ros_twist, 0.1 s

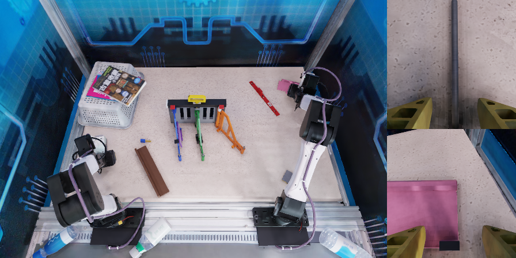R 594 -504 25, 73 -25 -63, -32 -95 1, 49. L 246 399 18, 47 9 -88, 20 -98 0, 39. Camera -151 12 970, 49 1 -87, 0 -100 -1

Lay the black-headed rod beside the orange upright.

right_twist: {linear: {x: -0.002, y: -0.003, z: 0.002}, angular: {x: 0.00, y: 0.00, z: 0.00}}
right_gripper: {position: 0.048}
left_twist: {linear: {x: 0.000, y: 0.000, z: 0.000}, angular: {x: 0.00, y: 0.00, z: 0.00}}
left_gripper: {position: 0.038}
